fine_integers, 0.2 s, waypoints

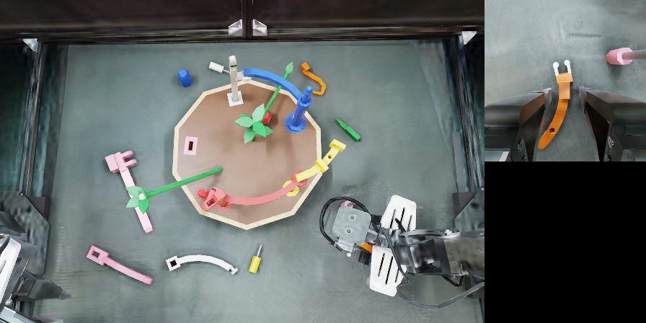R 6 -200 23, 9 26 -96, 94 -34 -1, 28. L -76 248 212, -20 -46 -87, 93 -37 -1, 24. Camera 2 5 718, 22 1 -98, -1 -100 -1
606,-20009,2251,-24198,-16991,-3357,2848,-7598,24819,21203,23109,15693,-6292,2384

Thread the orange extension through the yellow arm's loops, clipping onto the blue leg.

583,-19578,2272,-24014,-17120,-3572,2970,-7607,24857,21183,23103,15706,-6282,2440
